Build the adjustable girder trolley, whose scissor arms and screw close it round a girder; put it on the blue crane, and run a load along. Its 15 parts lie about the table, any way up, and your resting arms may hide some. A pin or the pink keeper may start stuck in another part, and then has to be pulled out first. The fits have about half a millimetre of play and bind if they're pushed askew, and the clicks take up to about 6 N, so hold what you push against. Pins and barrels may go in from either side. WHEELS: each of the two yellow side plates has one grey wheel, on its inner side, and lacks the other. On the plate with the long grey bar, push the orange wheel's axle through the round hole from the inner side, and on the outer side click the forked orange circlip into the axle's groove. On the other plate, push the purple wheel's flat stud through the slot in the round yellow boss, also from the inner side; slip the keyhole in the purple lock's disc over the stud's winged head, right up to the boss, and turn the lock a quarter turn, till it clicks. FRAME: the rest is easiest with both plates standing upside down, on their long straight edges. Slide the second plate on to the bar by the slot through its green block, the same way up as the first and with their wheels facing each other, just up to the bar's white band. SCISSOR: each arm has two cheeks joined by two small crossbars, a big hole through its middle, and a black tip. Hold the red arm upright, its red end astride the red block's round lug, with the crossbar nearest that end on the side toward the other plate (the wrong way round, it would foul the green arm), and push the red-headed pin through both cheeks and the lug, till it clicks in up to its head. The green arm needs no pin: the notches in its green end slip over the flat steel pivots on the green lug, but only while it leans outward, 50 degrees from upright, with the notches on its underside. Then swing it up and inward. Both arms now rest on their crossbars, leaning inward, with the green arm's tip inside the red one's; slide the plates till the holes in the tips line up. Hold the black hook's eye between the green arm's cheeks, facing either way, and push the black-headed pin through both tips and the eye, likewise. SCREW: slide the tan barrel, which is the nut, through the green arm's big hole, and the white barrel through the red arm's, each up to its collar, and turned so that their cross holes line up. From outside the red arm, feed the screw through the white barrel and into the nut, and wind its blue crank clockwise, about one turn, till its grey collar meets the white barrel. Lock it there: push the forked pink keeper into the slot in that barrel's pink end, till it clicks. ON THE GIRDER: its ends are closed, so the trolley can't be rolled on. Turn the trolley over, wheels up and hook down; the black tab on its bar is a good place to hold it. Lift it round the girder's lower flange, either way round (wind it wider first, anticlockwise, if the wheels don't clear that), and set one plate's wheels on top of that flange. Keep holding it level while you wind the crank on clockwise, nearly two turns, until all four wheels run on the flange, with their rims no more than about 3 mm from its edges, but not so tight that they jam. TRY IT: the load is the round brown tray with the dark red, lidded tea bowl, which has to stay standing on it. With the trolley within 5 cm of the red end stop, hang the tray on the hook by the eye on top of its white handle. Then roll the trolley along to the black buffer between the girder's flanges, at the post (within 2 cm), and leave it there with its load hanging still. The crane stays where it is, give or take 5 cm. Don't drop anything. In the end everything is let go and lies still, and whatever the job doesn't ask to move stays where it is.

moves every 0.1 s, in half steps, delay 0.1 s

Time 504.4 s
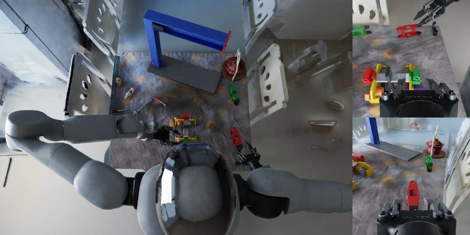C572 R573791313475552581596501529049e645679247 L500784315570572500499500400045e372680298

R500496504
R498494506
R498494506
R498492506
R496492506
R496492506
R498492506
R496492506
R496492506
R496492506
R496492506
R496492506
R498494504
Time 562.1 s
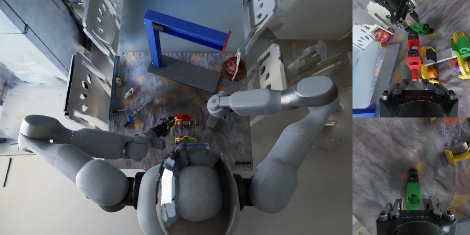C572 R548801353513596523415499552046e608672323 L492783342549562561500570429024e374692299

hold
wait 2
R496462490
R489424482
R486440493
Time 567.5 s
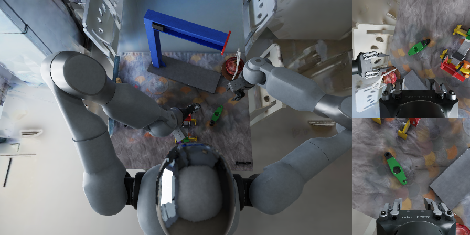C572 R560776369487599510455485588049e629669302 L518752345546576546424561476050e435618317

L530500509511526522500
L531502511511526522500e536496498
L533504511513526521500e526508509
L534508506511526520500
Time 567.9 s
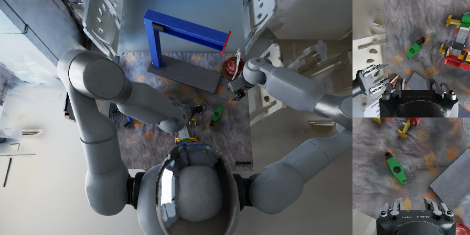C572 R560776369487599510455485588049e629669302 L524753346542579544412548497050e446614315

L534512504511526522500
L530510509513526521500e521524521
L534516506511526522500e500544542
L534524504509524522500
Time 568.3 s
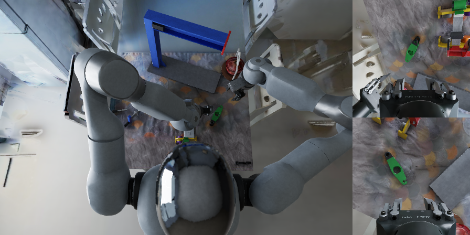C572 R560776369487599510455485588049e629669302 L530756347537582543407532519050e453617317

L538528504511526520500
L536532504511526520500e499580558
L536544502509524522500e495602566
L540550504509524520500
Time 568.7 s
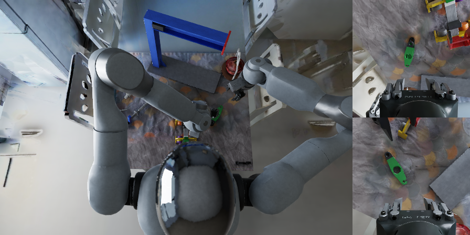C572 R560776369487599510455485588049e629669302 L537763348531584544409513540050e454632328

L536560504507518514500
L530564505502510510500e498624546
L524562501500506506500e496618536
L516536503
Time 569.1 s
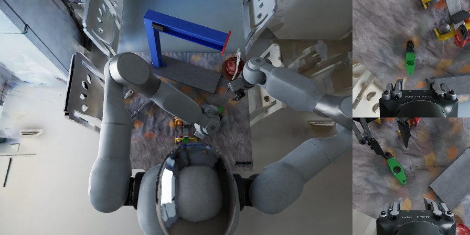C572 R560776369487599510455485588049e629669302 L544775348528585544414502551050e455654338

L508530502
L508532504e490566510
L506536500e483580513
L504528500
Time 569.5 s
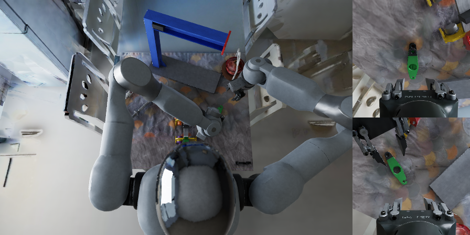C572 R560776369487599510455485588049e629669302 L546783349528585544415501552050e454667341

L506518502
L504516502e484554503
L502518500e476568503
L502518498
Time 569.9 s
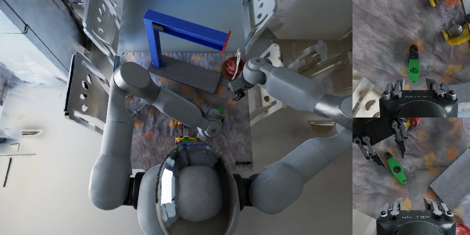C572 R560776369487599510455485588049e629669302 L547787349528585544415501552050e452676341

L504512502
L502512504e486546497
L502508500e484544497
L498506498
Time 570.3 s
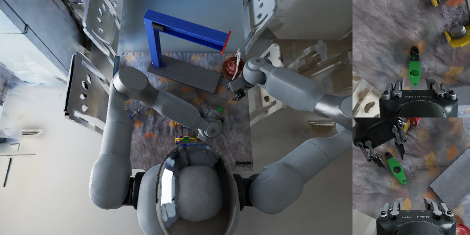C572 R560776369487599510455485588049e629669302 L547789349528585544414501552050e450684341

L502496502
hold
hold
L507520512
L511538522502500502500
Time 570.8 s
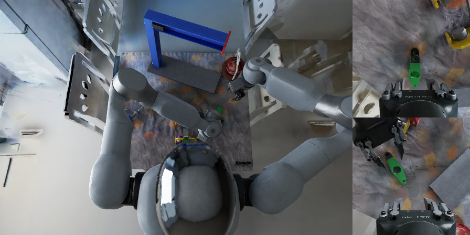C572 R560776369487599510455485588049e629669302 L548790349528585544414502552050e449687341

L509546524e500560490
L509542522e489568488
L503526512
L502510508
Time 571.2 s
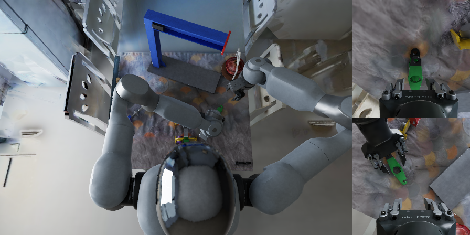C572 R560776369487599510455485588049e629669302 L550798353527585544415500552050e449696339

L504506506e488530493
L502506502500500500460e486530493
L498504500498498500460
L500498504500500500462
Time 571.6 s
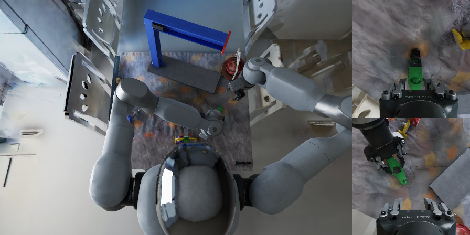C572 R560776369487599510455485588049e629669302 L550800353527585544414500552036e448701338

L500500502500500500468
L500500502500500500468
L500500502500500498468
L500468500
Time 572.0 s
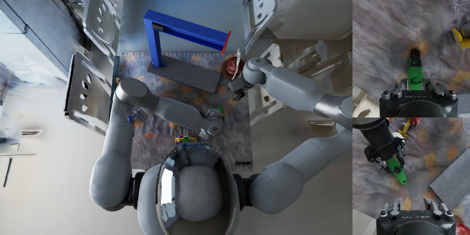C572 R560776369487599510455485588049e629669302 L550799354527585544414501552034e448700338

L498440500
L504450502
L502484500e492508498
Le494516496
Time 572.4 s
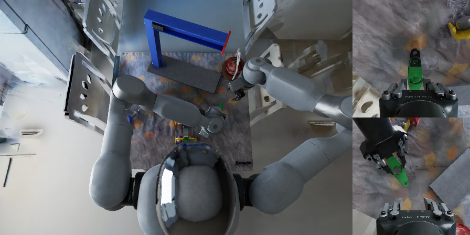C572 R560776369487599510455485588049e629669302 L550792354528585544414501552034e446697339

hold
hold
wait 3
L494452494
L487406489
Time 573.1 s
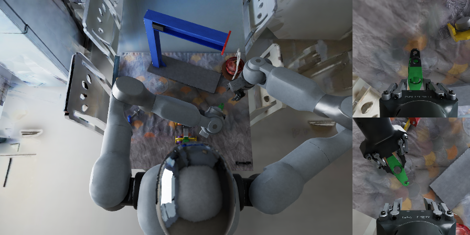C572 R560776369487599510455485588049e629669302 L549791353527586544414501551034e445698339

L487380483498498494490
L479386471494496490490
L474402467489490482490
L474416465483484475490
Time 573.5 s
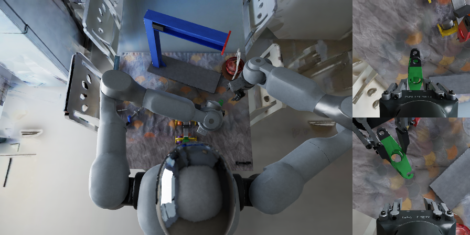C572 R560776369487599510455485588049e629669302 L545769350530586542412507548034e436689340

L470436465481482473490
L474444467481482471490
L474460463481482471490e423494475
L476466467481482473490e425494471
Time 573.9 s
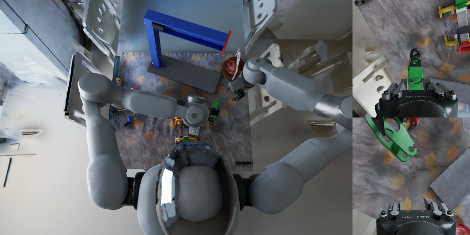C572 R560776369487599510455485588049e629669302 L539756344541584535410531532034e420689336

L475472469481482475490
L477474471481482473490
L475480469481482473490
L475482469481482473490
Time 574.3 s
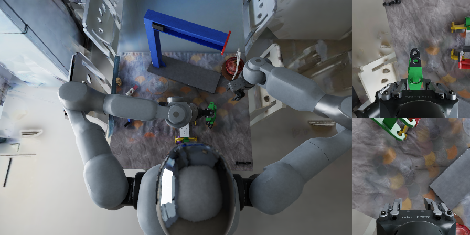C572 R560776369487599510455485588049e629669302 L533751338553579530415551514034e404691328

L477488469479482473490
L477490471481482473490
L475494471481482473490
L474496467479482473490
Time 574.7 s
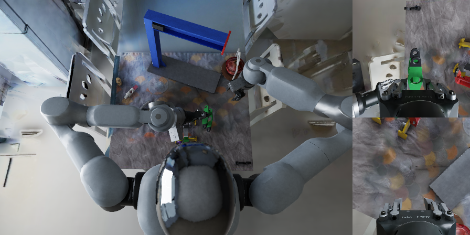C572 R560776369487599510455485588049e629669302 L528748333564571527427568494034e389697315

L475498471479480473490
L475500471481480473490
L475506471481482473490
L475508469479482473490
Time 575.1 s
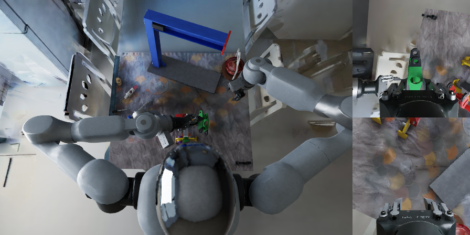C572 R560776369487599510455485588049e629669302 L523748329573563528442578477034e377699300

L473514469479480475490
L472518467479480475490
L472524467477482473490
L471530469477482473490
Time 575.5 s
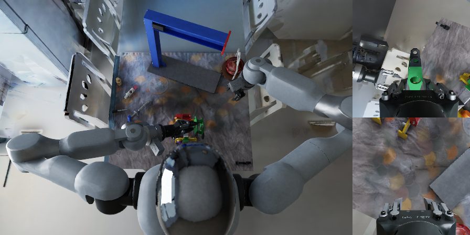C572 R560776369487599510455485588049e629669302 L517750322581549531466583456034e367696282

L467542471479480475490
L465548470479480475490
L467560469481484481490
L467570473483488487490
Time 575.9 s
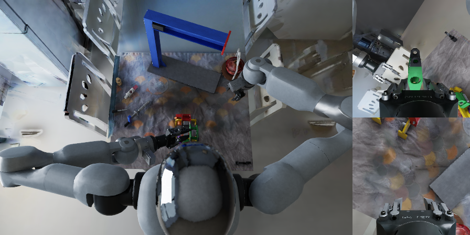C572 R560776369487599510455485588049e629669302 L511755317586538535488581443034e363692271

L471566477487490489490
L477560485494494494490
L487550489e504522494
L492540494e504520494
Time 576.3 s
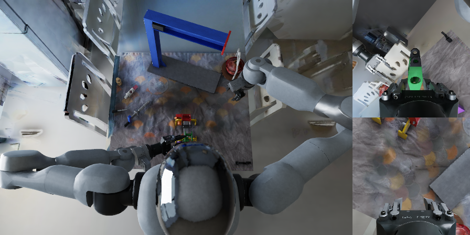C572 R560776369487599510455485588049e629669302 L506768312586533538499577436034e363694270

L494530498
L494524498
L496520496
L496520496
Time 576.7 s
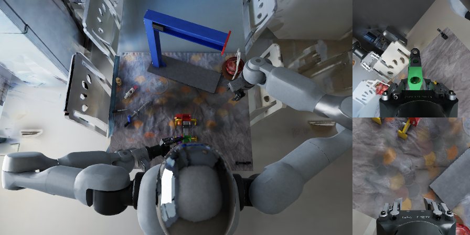C572 R560776369487599510455485588049e629669302 L505774311586533538499577436034e364697269

L498518496
L496518496
L498516496
L498512498
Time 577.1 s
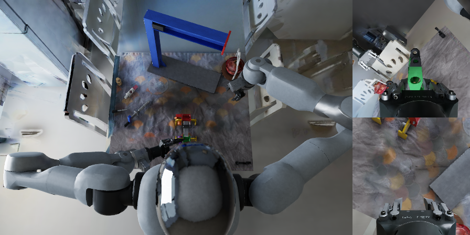C572 R560776369487599510455485588049e629669302 L504777311586533538499577436034e364698269

L500506498
hold
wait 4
R481496477496500504500
R460494456490500510500
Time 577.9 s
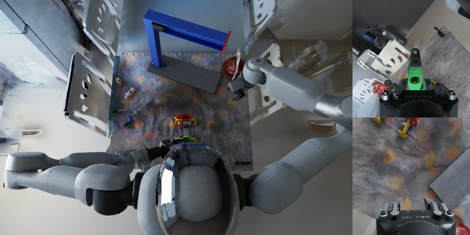C572 R559776368487599509455486588049e629669302 L504778311586533538499577436034e365699270

R454492446488498511500
R458498446488498511500
R453502444487496513500
R456506446487496513500
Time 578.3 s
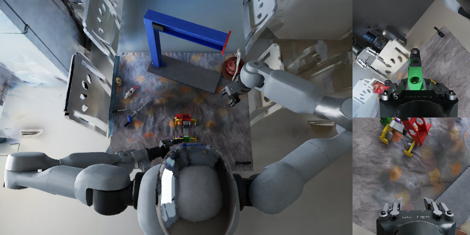C572 R550775358479598501456489589049e629671301 L504778311586533538499577436034e365699270

R456506446487498513500
R451510442485498515500e504530498
R456510446485496515500e502532498
R456514446485496513500
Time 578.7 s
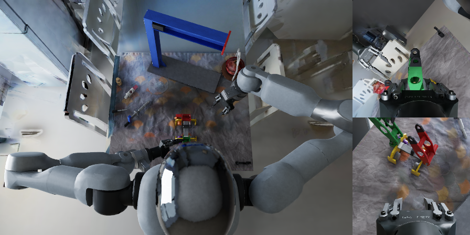C572 R541776348471595492455493589049e630674301 L504778311586533538499577436034e365699270

R456516448487498513500
R458516448489498513500
R474510465492498506500
R481508475494498504500
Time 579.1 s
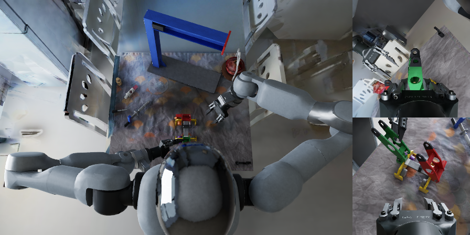C572 R532779337462591482454498589049e629679302 L504778311586533538499577436034e365699270

R479510475494498504500
R479512473494498504500
R483510477
R487508481496500504500
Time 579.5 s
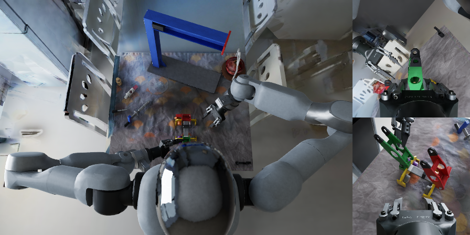C572 R528781333459589479453500588049e629680303 L504778311586533538499577436034e365699270

R489508482
R491508486
R491506486498498502500
R491506484
